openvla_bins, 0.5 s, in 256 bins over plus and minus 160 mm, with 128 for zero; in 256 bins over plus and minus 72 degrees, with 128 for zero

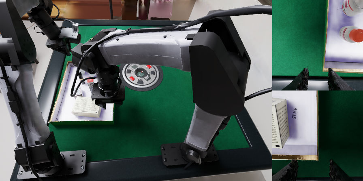R -92 57 512, -6 65 76, 100 1 8, 41. L -310 -178 642, 17 50 85, 7 86 -51, 26. Camera 557, 7 -54 -84

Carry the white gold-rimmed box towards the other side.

128 128 128 128 128 128 108 128 128 128 128 128 128 70
